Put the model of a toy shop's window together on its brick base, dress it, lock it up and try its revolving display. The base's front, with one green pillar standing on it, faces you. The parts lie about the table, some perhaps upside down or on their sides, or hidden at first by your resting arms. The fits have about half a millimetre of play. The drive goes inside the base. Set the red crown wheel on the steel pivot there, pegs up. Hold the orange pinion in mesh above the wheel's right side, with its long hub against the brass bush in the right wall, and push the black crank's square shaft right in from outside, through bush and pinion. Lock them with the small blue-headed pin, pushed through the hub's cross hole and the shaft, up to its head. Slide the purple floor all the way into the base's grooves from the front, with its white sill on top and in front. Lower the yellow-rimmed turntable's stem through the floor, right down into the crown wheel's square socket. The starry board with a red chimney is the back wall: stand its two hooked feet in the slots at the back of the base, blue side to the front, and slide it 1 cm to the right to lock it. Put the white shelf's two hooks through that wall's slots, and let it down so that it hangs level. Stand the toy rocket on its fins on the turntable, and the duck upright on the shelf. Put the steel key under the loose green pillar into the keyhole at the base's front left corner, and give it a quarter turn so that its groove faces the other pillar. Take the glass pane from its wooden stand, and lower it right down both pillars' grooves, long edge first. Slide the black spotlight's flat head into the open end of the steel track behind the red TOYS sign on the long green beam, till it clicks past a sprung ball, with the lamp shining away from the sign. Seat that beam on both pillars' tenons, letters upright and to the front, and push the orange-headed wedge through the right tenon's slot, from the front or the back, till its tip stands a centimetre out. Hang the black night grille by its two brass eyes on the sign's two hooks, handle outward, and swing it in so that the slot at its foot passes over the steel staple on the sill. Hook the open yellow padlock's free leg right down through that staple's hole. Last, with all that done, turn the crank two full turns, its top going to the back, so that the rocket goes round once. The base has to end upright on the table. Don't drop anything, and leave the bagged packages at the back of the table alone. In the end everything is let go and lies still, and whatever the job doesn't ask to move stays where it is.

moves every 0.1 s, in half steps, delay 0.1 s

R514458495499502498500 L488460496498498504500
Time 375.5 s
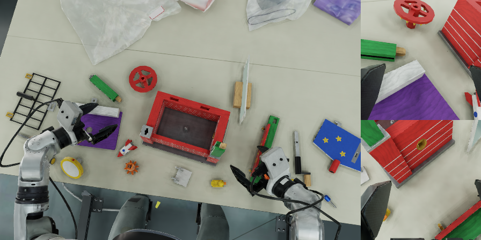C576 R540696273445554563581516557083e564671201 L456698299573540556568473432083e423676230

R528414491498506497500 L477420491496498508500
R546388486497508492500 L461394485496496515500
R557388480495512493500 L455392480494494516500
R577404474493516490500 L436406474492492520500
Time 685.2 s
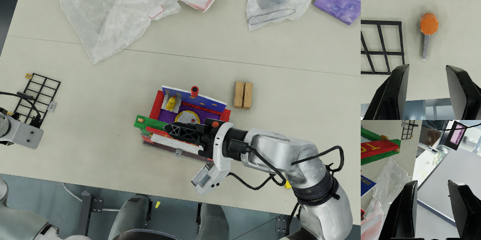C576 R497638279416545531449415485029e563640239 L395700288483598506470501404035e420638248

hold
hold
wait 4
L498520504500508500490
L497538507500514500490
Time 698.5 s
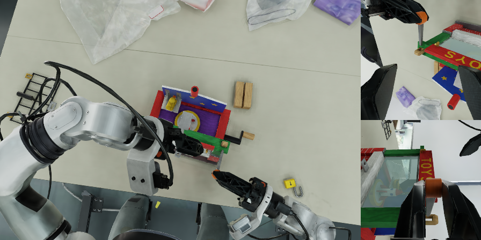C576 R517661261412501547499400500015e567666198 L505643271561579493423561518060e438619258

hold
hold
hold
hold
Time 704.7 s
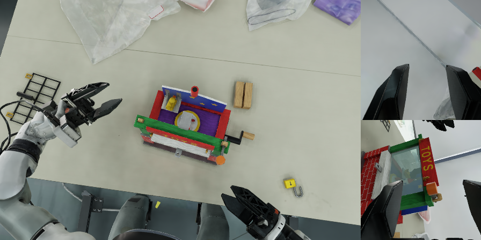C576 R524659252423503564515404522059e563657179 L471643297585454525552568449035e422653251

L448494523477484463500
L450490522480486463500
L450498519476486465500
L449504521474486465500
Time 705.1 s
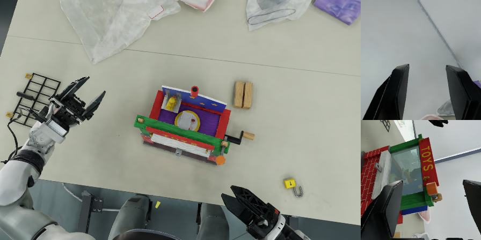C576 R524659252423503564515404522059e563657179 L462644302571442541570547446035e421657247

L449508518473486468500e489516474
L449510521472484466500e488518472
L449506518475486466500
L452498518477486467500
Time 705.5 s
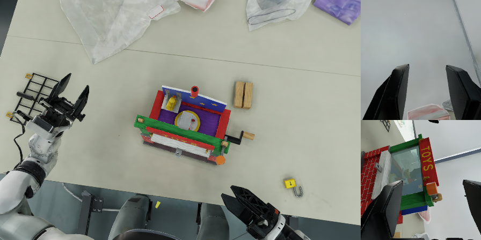C576 R524659252423503564515404522059e563657179 L451647306551439560584520449035e419660243

L451506517475486466500
L451510517473486468500
L452516516471486469500
L452516516471486469500
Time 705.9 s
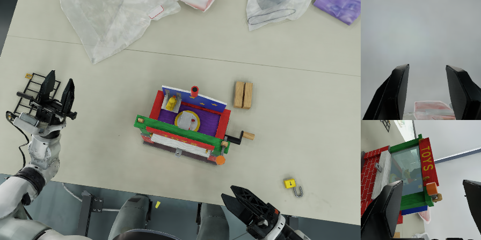C576 R524659252423503564515404522059e563657179 L442650309532442575590495457035e417659240

L454518514470486470500e489494476
L456520513470486470500e487494475
L457516512472488470500
L460512513475488471500
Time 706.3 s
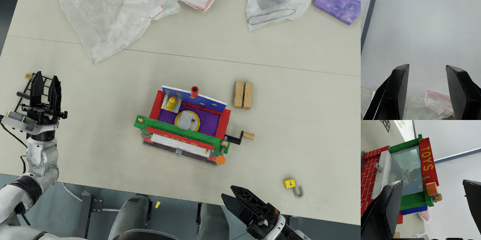C576 R524659252423503564515404522059e563657179 L434654311516452586591473469035e415658236

L459518511472488470500
L461524510471488472500
L462526509470488470500
L462526509470488470500e493492478
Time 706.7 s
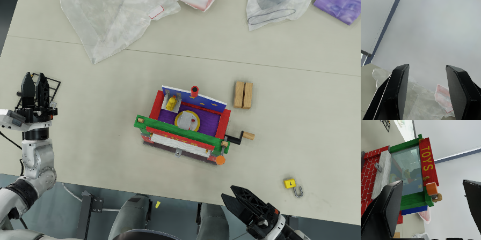C576 R524659252423503564515404522059e563657179 L424659313498469595586451486035e413655234

L464528508471488472500e491506470
L467522508472488473500
L472514509475490474500
L474518508474490472500
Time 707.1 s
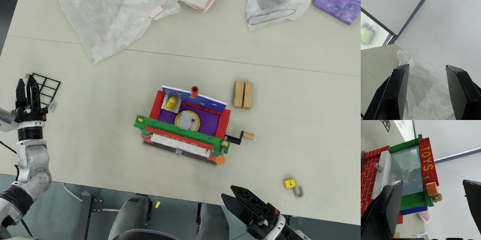C576 R524659252423503564515404522059e563657179 L417666314485488598577437505035e412656230

L473524506474490472500
L473526506472490473500
L471530503471490476500
L471534500470492477500
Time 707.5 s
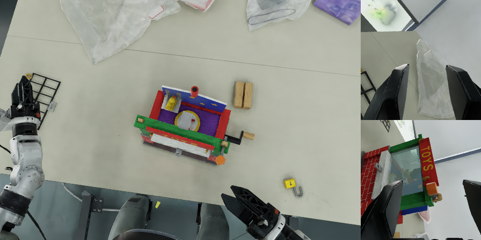C576 R524659252423503564515404522059e563657179 L410674315475513596561425526035e414662226

L473534499471492476500
L473538496470490474500
L477540494469490475500
L477544491469492475500
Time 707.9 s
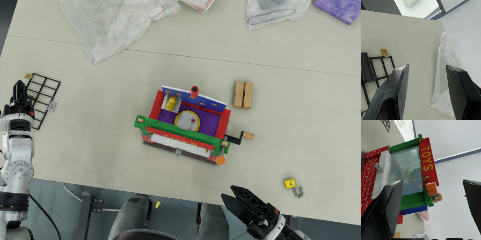C576 R524659252423503564515404522059e563657179 L405683314472536589545422545035e417669227

L482544491471492479500
L483540490475494481500
L487530492480496485500
L490524492485498489500
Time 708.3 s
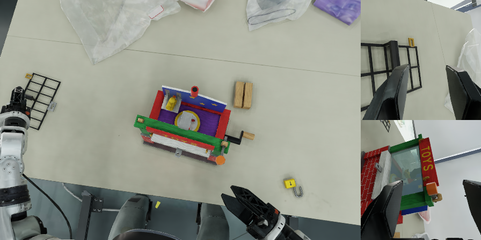C576 R524659252423503564515404522059e563657179 L402690313474552581531425558035e420672230

L494518495488498493500
L498512497492498496500
L499508498493500497500e515512514
L500506500495500496500e516512516
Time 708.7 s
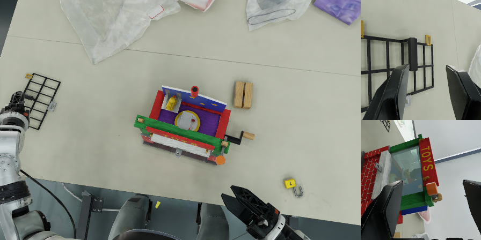C576 R524659252423503564515404522059e563657179 L401696312477561576523427565035e421673232

L496506498493500500500
L491504497493500500500
L494500499
L497492502e510506510
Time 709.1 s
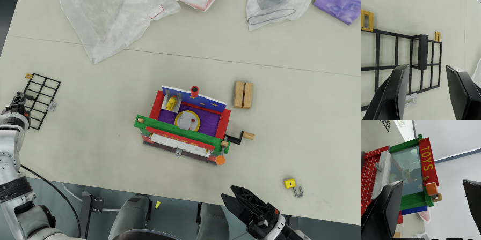C576 R524659252423503564515404522059e563657179 L400699311478566572518430569035e423675234

L501486504502502506500e511508509
L498486504501502509500
L496486501500502510500
L501484504501504509500
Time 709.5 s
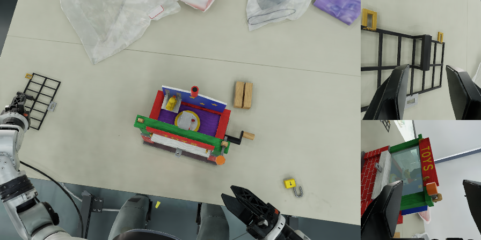C576 R524659252423503564515404522059e563657179 L399698311479566572518430569035e424676236

L502488503502504506500
L501494502
L498496501
hold
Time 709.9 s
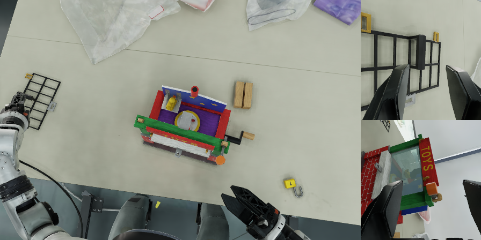C576 R524659252423503564515404522059e563657179 L400697311478565573521430568035e424675236

hold
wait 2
L495518511500500500494
L493538522501500502494
L493544524
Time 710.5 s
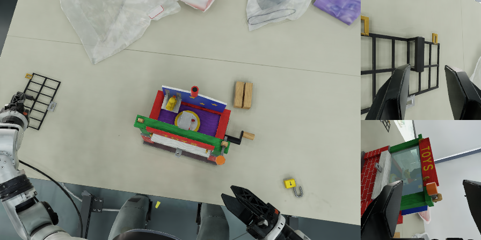C576 R524659252423503564515404522059e563657179 L399699313478564574522429567030e424675237

L491540523
L492530520e514494531
L494524519e514492531
L497518509
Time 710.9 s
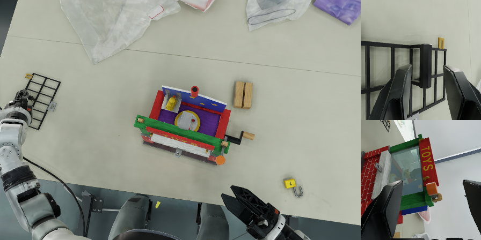C576 R524659252423503564515404522059e563657179 L398704317478563574522429567030e426674241

L499512503
hold
L503498505
L505496504502500499470
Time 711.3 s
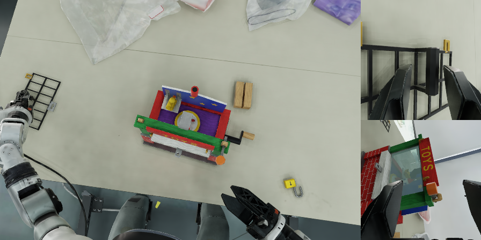C576 R524659252423503564515404522059e563657179 L397706317477564573522430568030e426673243

L505496504502500499470
L502498503500500500484
L503502501499500498489
L503504501499500498489
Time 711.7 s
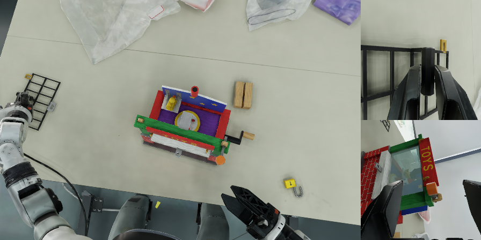C576 R524659252423503564515404522059e563657179 L397705317477564574522430568012e427673243

L502502499500500500489
L502472499
L502442499
L501446502
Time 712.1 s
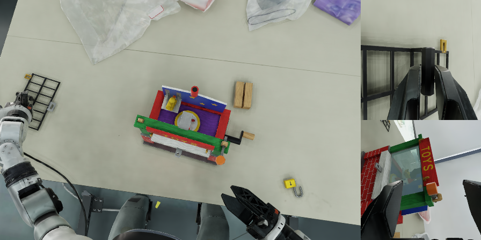C576 R524659252423503564515404522059e563657179 L398704317477565573522431569012e427673243

L498464504
L499486503
L499490503
L499488503
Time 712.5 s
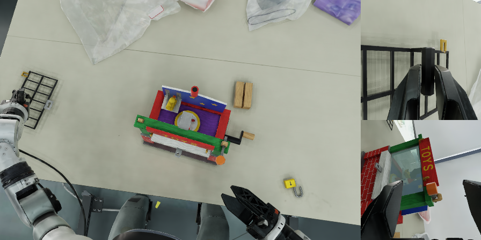C576 R524659252423503564515404522059e563657179 L398700317477565572522431569012e426673243

L499490503
L499494503
hold
hold
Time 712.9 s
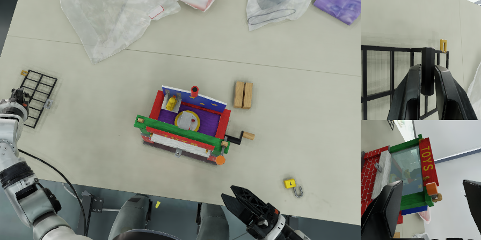C576 R524659252423503564515404522059e563657179 L398699317477564573522430568012e426673243

hold
hold
L523488501509498513490
L547478504518494526490
L560464500523494540490
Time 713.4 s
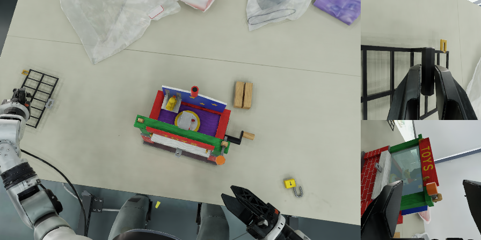C576 R524659252423503564515404522059e563657179 L402699318475560576524428565012e428676240

L557452495523492545490
L556454486522496546490
L559458479520498547490
L559462469518502548490
